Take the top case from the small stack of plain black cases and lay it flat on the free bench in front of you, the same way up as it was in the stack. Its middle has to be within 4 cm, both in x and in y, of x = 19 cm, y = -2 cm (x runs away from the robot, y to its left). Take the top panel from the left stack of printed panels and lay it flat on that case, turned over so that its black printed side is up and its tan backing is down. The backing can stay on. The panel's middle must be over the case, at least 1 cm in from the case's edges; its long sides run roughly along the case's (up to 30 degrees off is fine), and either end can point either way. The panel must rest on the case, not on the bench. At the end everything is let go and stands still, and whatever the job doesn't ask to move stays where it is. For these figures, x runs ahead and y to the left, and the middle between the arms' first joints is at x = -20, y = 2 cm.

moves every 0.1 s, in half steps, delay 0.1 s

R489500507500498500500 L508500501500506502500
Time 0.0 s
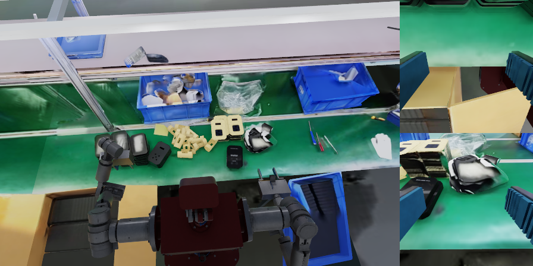C562 R587809360492538592600501508075e592772225 L392808362501600498600499508074e380778323

R473494516500496500500 L510498503500510504500
R451494532498490498488 L524496504499520508494
R434494543496486496488e557556561 L536496505497528510494e490476519
R416488554494484496486e569572592 L548494506497538512493e492468527
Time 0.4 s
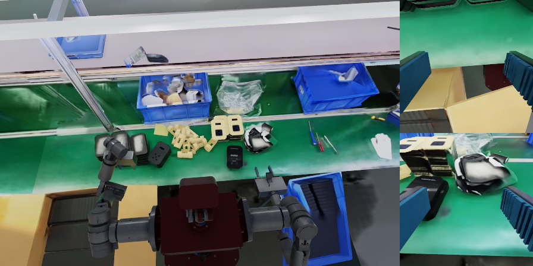C562 R580810364489540591599501512065e596777231 L397808362498600497600502495070e381777324

R403488559494480494489 L552494506497544516495
R391488562494478496484 L560494509497550516494
R385490561494476496488 L562494509497552516495e525462540
R381488555494476496486e504556657 L560494509499552518495e523458540
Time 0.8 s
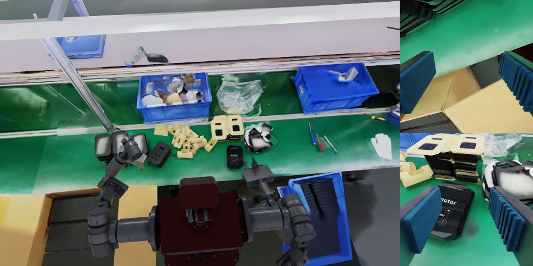C562 R560809377478546586597498525042e604793255 L410807363487599497591511461060e385771331

R380488549494476496489e496538658 L556494508499552518500
R387490535494478496489 L547494510499548516500
R388490523494478498492 L541496509499544514500
R387496511494478496491e466502600 L536500521497544514500
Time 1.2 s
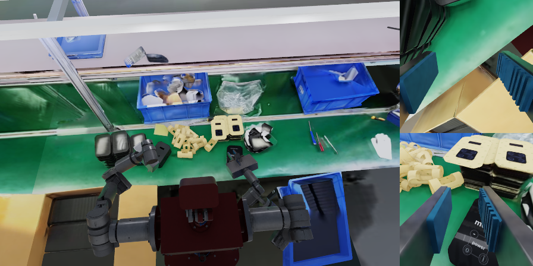C562 R537808386466551579591498541024e600801284 L421807364476597502569519430057e392765338

R385500503494478496493e472496596 L534502533497546516500
R380506499494474496492 L530504548499550516500
R374510498494474496494 L527508560499552516500e543488511
R372516496492474495500 L521510570499548516500e542496505
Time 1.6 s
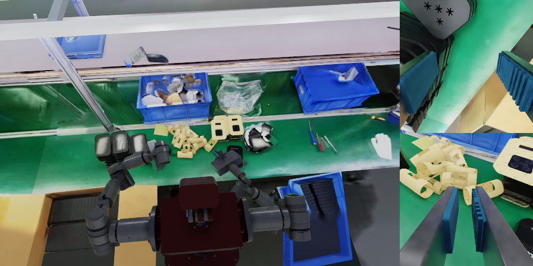C562 R513810387456557569583498555011e592800302 L429808371468594510535522409057e399760342

R372518494492474495500e451472582 L518512572499544514500
R376518492494476496500e455466583 L509512571501532512500
R384518495494478496500 L499512568501520508500
R392518494494480496490 L489516569502512506500e522506498
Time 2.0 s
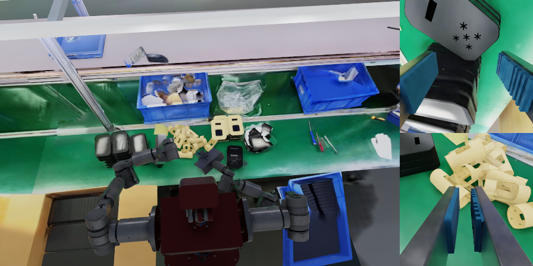C562 R488816387448563557573499568010e581795317 L433812385464592518505521402057e405757343

R402516492498484498490 L480518573502508504500e523512494
R410518493498488498500e457464543 L472526572500504502500
R414520493498488498500e458460545 L468524576502504502500
R422518496500490498500 L468522570
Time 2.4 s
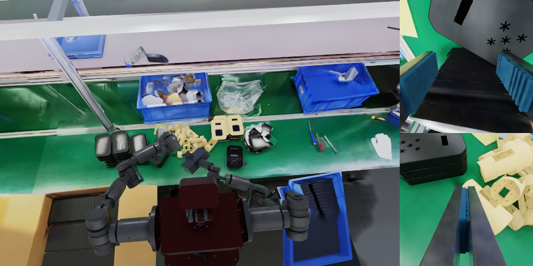C562 R469821386444566549566501575000e569789325 L429817400464591521497521402057e409757343

R426518492500492500500 L467520564502502502500e528496500
R442512494500492500500 L474514548e530504496
R460508493500494498500e478474522 L484510531
R478502494e492480519 L491502515
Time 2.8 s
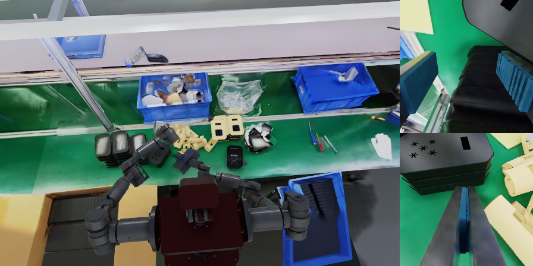C562 R456826386442567546563502578000e561784328 L424821411464591522495522402057e414755344

R492498497 L493496508
R494496496 L494496504
R494496496 L492496503
R494498494 L492498503
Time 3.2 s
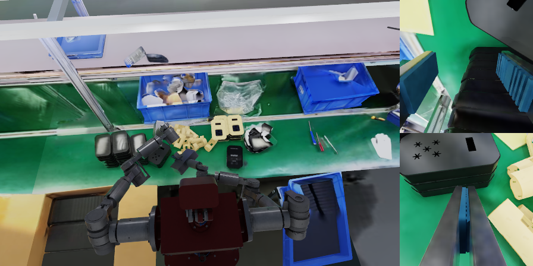C562 R455826386442568545562501578000e560782330 L424822412464591522495522402057e415754344

R494498494 L494496504
R496496496 L494496504
R496496496 L494496504
R494496496 L494496502
R494498496 L494496502
R494498494 L494496504
R494496494 L494496504
R494496496 L494496504
R496496496 L492496503
R496498496 L494496504
R494498496 L494496504
R494496496 L494496504
R494496494 L494498504
R494496494 L494496504
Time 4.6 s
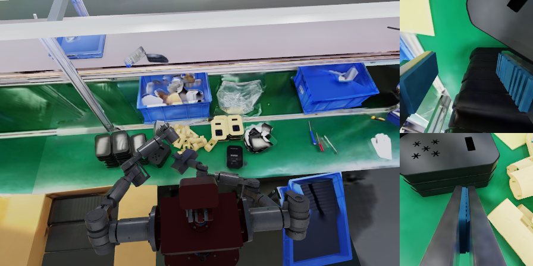C562 R455826386442568545562501578000e560782330 L424822412464591522495522402057e415754344

R496498496 L496498502
R496498496 L496498502
R494496496 L496498502
R494496494 L494498502
R494498494 L496498502
R494498496 L498498502
R494496496 L496496502
R496496496 L490506505500502502500
R496496496 L483516509
R494498496 L479522508
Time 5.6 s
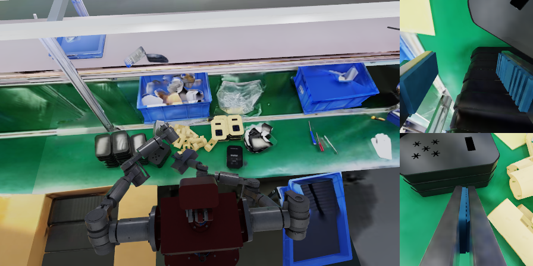C562 R455826386442568545562501578000e560782330 L423823413464590522494522403057e415754344

R494498494 L479524506
R494496494 L484524503e501520492
R496496496 L486522501e501522490
R496498496 L490518499
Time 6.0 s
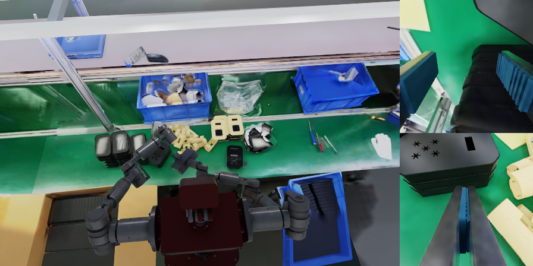C562 R455827386442568545562501578000e560782330 L420828414463590523494522403057e414757343

R494498496 L492512499
R494496496 L495504492
R494496496 L497502484498498502500
R494498494 L496504474494496502500
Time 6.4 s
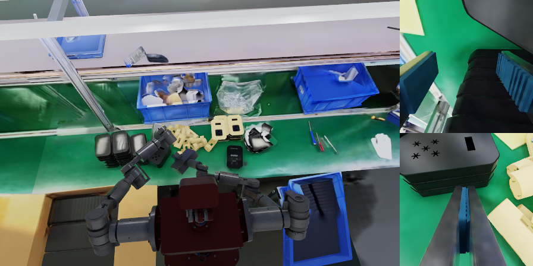C562 R455827386442568545562501578000e560782330 L419830413464590522494522403057e413760342

R494498494 L497502468494496500500
R496496496 L497502462494496500500
R496496496 L497502456492496501500
R494496496 L499502456490496501500
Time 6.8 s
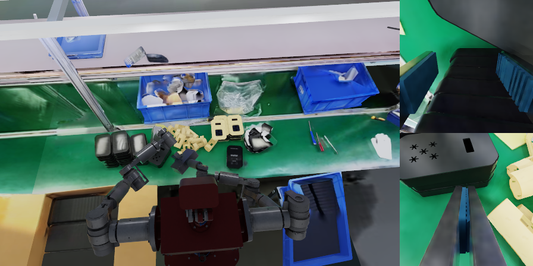C562 R455827386442568545562501578000e560782330 L420831405463591517496517401056e411763340

R494496496 L499500458490496501500
R494498494 L499500464492496499500
R494498494 L498502468494496500500
R496498496 L496500478
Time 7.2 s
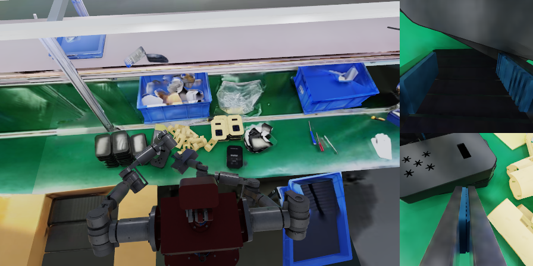C562 R455826386442568545562501578000e560782330 L420831397463592510498510401056e410765339

R496496496 L497500484498498502500
R494496496 L496500494
R494496496 L496498500
R494498496 L496498502
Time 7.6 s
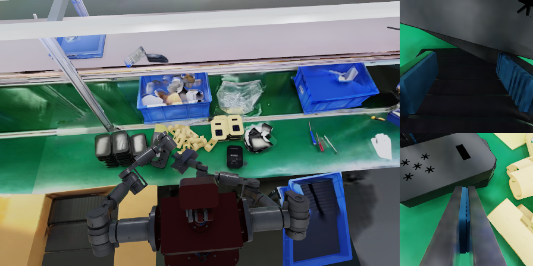C562 R455826386442568545562501578000e560782330 L420831394463592508500508400056e410767338

R496498494
R496496494 L496498502
R494496496
R494496496
R494498496
R494498496
R494496494
R496496494
R496498496
R494498496
R494496496
R496496496
R496498496
R494498496
R494496494
R494496494
R494498496
R496498496
R494496494
R494496496
R496496496
R496496496
R489506487 L500500496498502498500
R485516481504496500500 L503502492
R483520481 L503504488496506498500
R485522483e498498502 L501504484494510498500
R487518489e499492510 L502506480494510498500
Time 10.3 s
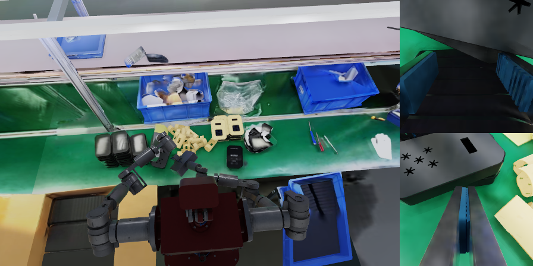C562 R453830383442567546562501578000e559783328 L420831392464593507497507400056e408768338

R492516495 L504506478492512497500
R494510496 L506504480492510495500
R492506495 L505504482492508495500
R490502495 L505504486494504496500e503512492
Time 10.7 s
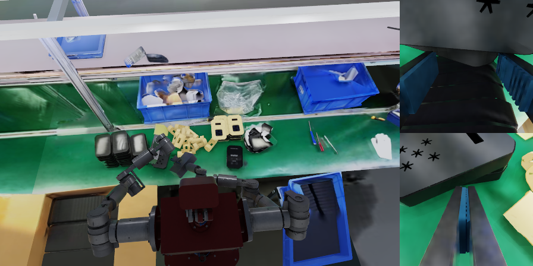C562 R453833383442567546562501578000e559782329 L421832388467594505489502401056e406770336

R490498495e499488516 L507502490496502496500e505510492
R488496495e500484520 L510502495496500494500
R490496497 L514500497499500492500
R490496495 L518500497499500490500
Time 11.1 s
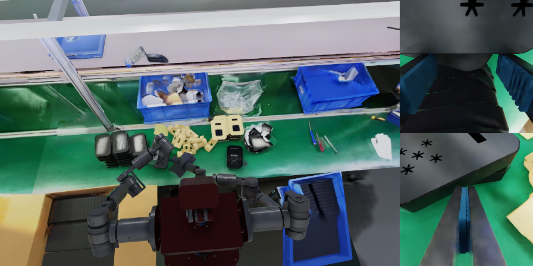C562 R451834383442567546562501578000e558780331 L422832386471596503487499401056e406771335

R490498495 L518502499499500488500
R492496493 L516500497499500488500
R495494492e505490514 L516500495499500488500
R499490492e511488519 L520496496497500482500
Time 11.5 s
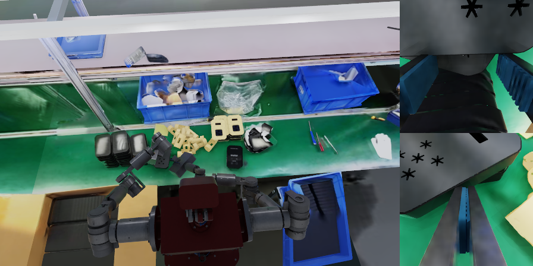C562 R452834384443568546563500578000e558779331 L424832386477597502489500401056e405772335

R503484492 L521490494498502480500
R505480488 L519486493498502478500
R505474486 L519484493496502476500
R507474487 L517482493496500478500
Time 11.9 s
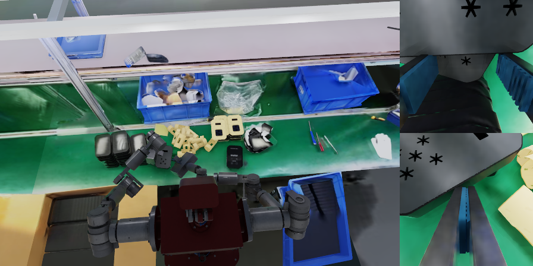C562 R455833383444569546563500578000e561778334 L427830385491600501489500401056e402773334

R505476486 L517482493498500480500
R503482490e513490515 L512488495499500486500
R499486490e509490515 L510492497499500490500
R497490492 L508496497498502494500
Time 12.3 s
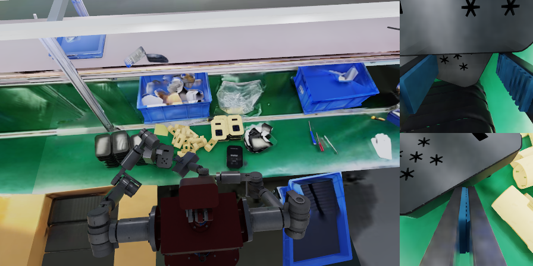C562 R457829382443568546563500578000e564777336 L429827384503600499489500401056e399773333

R495494492 L504500498
R493496491 L504500498
R492496493 L504500498
R492496493 L504500498
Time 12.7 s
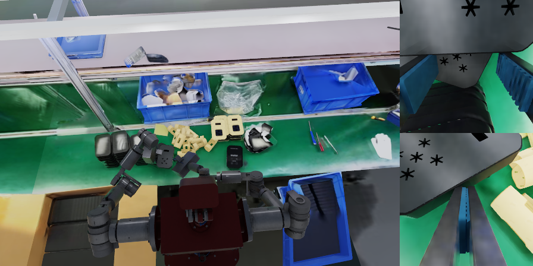C562 R457828382443568546563499578000e564777337 L430826384505600499489500401056e399773333

R493496491 L504500498
R493496491 L504500498
R492496493 L506500500
R499496490 L512500495
R505494484500494500500 L519498489
R518492479498492496500 L531496482500498498500
R528490474498492496500 L542494477500496496500
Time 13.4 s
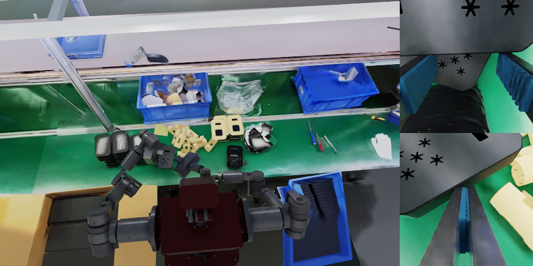C562 R459828381443569545562500579000e567777338 L432826383504600499489499401056e400774333

R538492473498490496500 L550496474498498494500
R544492473496488494500 L556496472498498494500
R552494478497488492500 L564496475500494496500
R560496481497490492500 L570500477500494496500
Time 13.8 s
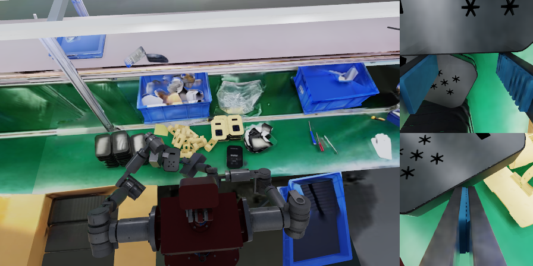C562 R469827377444573539557499582000e576777341 L441825378507600499493499400056e405777331

R581500484495488490500e570504503 L592504477500490494500
R599504488493484489500e584504499 L610506476501486492500e546496502
R609506490493486489500 L620508477499484492500e546490504
R613508493493486487500 L622508479501486492500
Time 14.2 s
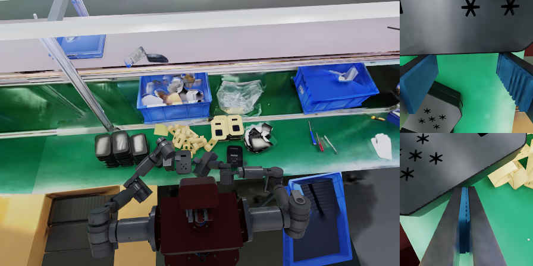C562 R488827375447579531550499587000e591776342 L461827373510599499504499400056e415778330

R600510498495486488500 L612508483501486492500
R586512499495488490500 L597510488500486494500
R558518497497490492500 L571518491500490494500e524486506
R540522499498492494500 L553520494500494494500e505488508
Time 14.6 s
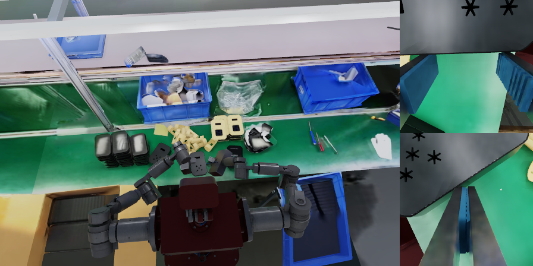C562 R509830375452585523542499591000e607771342 L481830370514599501515499401056e427776329

R526530498498492496500e522480506 L536530497500498496500
R522536500498492496500e517480507 L534538499500498498500
R514534499498494496500 L526536498502498498500
R506532494 L518530497
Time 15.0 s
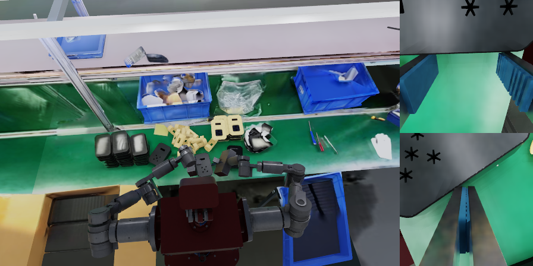C562 R516836376454587520538499592000e612768342 L489836370516599502519499402056e428775329

R500524494 L510524499
R496520494e501488508 L506518498
R492514493e499480514 L506512498
R494510496 L506510500
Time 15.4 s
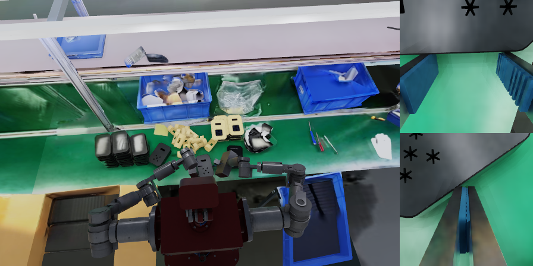C562 R517842375455587519538499592000e613768342 L490841369516599503519500402056e429776327

R494504496 L504504500e494496506
R494500494 L504500498e494496506
R492500493 L504500498
R492500493 L504498498
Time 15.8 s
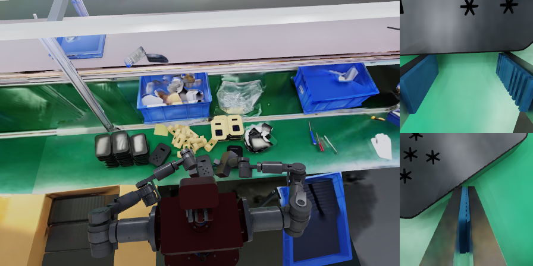C562 R517842375455587519538499592000e613767343 L490843369516599503520499402056e428776328

R494498494 L504498498
R494498494 L504500498
R494500494 L504500498
R494500494 L504498500
R498500496 L500498498
R502498496 L496498496
R506496496 L492498495
R510498499 L486498497
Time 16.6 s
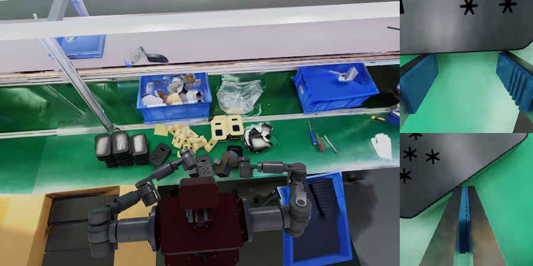C562 R517842376454587519538500592000e614766343 L490841369517598503519500402056e427777328

R512480499500506502500e518482503 L484486499498494500500
R512460499498516506500e522484498 L484474503498488500500
R510442501495526512500 L483458507498480502500
R510430499493536515500 L481446509498472502500
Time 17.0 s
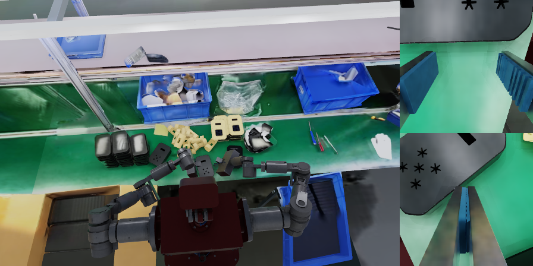C562 R519835376452585522547503588000e617765342 L487838368517598503524498403056e426777328

R504438500494542520514 L477446506498468502500
R500450506496544524506e508558450 L472454502496466504500
R497456514496558532506e495580433 L456456497494456504500e481494511
R494456520493574542507 L440454493494444504500e473498510
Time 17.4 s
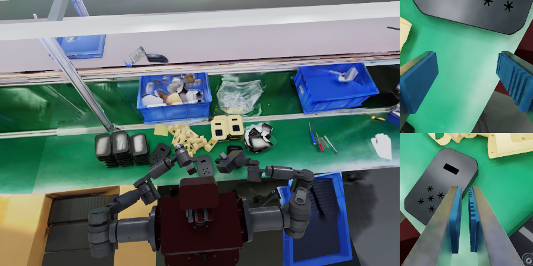C562 R520822379448577537573517566008e620772334 L482827369515599504549496413056e425776329

R492460523492578546515 L422456492493432508500
R494462530492582548512 L417456489491422507500
R492470527494578546510e408586419 L413460487491422507500
R492478527495572542507e396572420 L413462487491422507500e467498507
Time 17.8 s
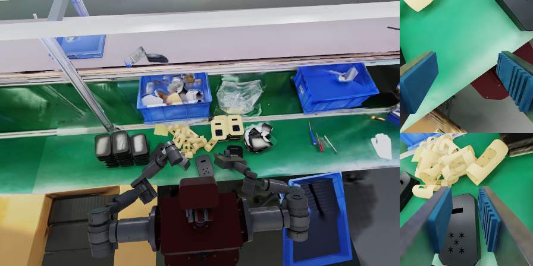C562 R520813385455563563586549513026e611788320 L466817368508600504587496450056e422777329

R490490523497560540500 L423468488492430505500e461492515
R490494523503552538500 L428470492494440506500
R492498523509554541500 L450480494496458504500
R490496525515558545500 L468488496498472502500
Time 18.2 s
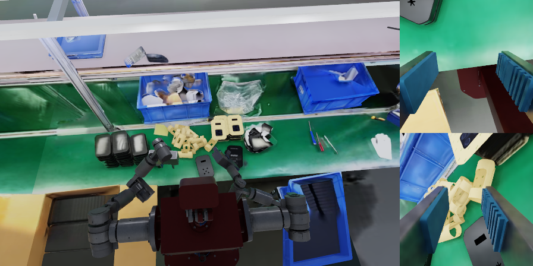C562 R520812392472552581565572476030e593799305 L450811365502600500600498498056e417776331

R490496523518560548500e409512435 L484494497498486500500e467490513
R490496523520560548500e405500457 L496498500e458484519
R488494519521554542500
R491490517521548536500
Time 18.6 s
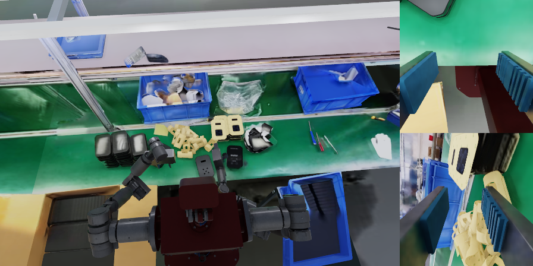C562 R520813398497535594520592466030e576801295 L447810365502600499600498507056e412775332

R491490511516534527500
R491490507513520517500 Le471484514
R492490503507508509500e488492523 Le471486514
R492492499e500496520
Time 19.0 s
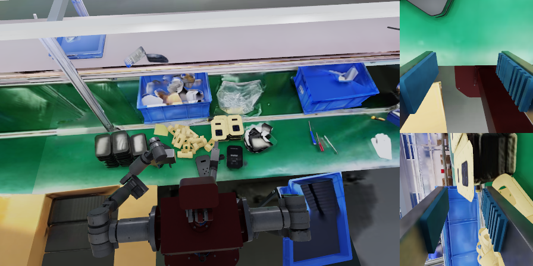C562 R520813401515527595496596473030e565798297 L447810365502600499600498508056e409774334

R494492500
R494494500
R492494499
R492492497
R494492498
R494494498
R494494500
R492494499
R492492497
R494492498
R494494498
R494494498
R492494499
R492494499
R494492498
R494492498
R492494499
R492494499
R494494498
R494492498
R492492497
R492494497
R492494497
R493502508
R495512518500500498500
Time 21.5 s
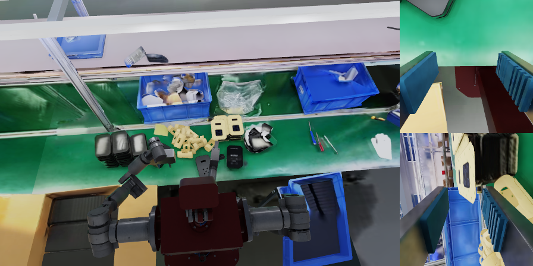C562 R520813401515526595495596474030e565798299 L447810365502600499600498507056e408773334

R494518530
R493520536502502500500e495488544
R495512534e499488544
R496502532
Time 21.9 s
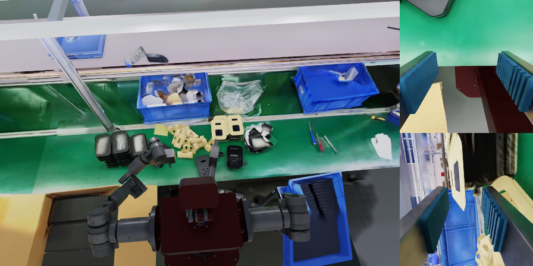C562 R520818407517527595495596474030e564796305 L447810365502600499600498507056e408773334

R496498530
R498496528
R496496520
R493494510e506494523
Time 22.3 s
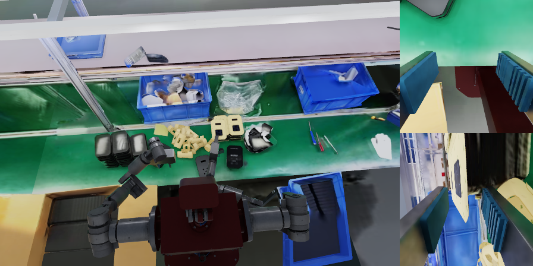C562 R521819413517526595496597474030e564795310 L447810365502600499600498507056e408773334

R492490503500498500480e508494523
R492486501500498500480
R490482499502498500484
R488480497502498500490
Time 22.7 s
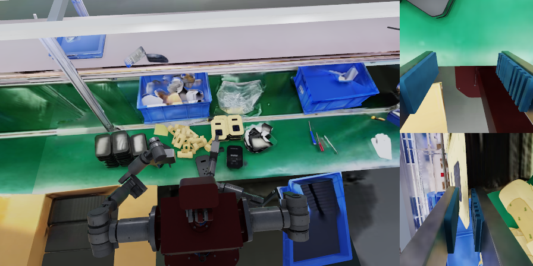C562 R522819415517527595495596474007e565794313 L447810365502600499600498507056e408773334

R484474497
R482470497e497492518
R482460495e498490522
R483452491
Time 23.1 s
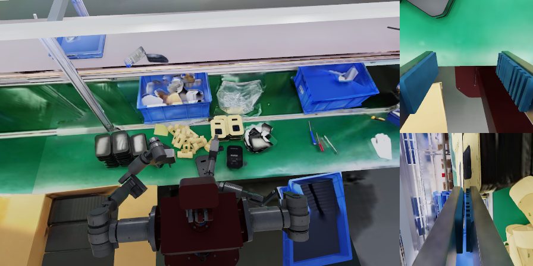C562 R521813415518526595495596474001e565793315 L447810365502600499600498507056e408773334

R485456491
R487462491
R490476493
R492488495e501496510
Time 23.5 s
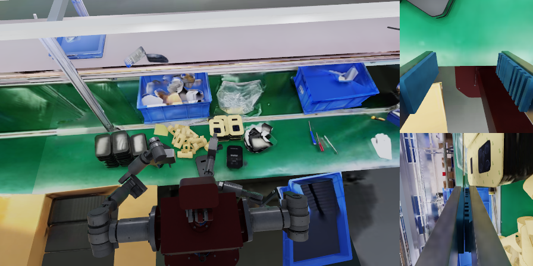C562 R518806413517526595496596474001e564792316 L447810365502600499600498507056e408773334

R494494498e501496510
R492494499
R492494497
R492494497
